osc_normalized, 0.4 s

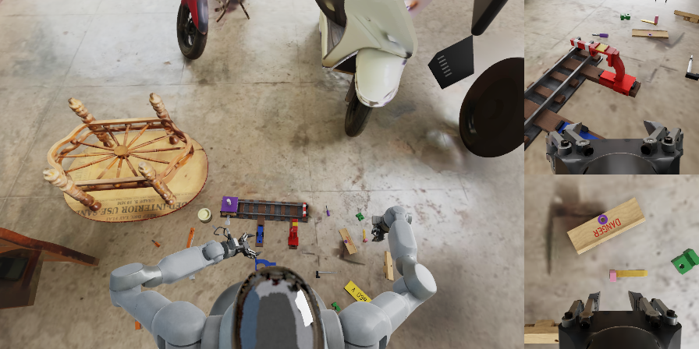R 430 -563 98, -3 1 -100, 99 -14 -3, 41. L 380 52 151, 30 -64 -70, -91 -42 0, 89. Camera 46 17 1541, 47 1 -88, 0 -100 -1

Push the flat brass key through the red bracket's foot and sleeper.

[0.002, 0.038, -0.135, -0.002, -0.004, 0.001, 0.43, 0.000, 0.000, 0.000, 0.000, 0.000, 0.000, -0.84]
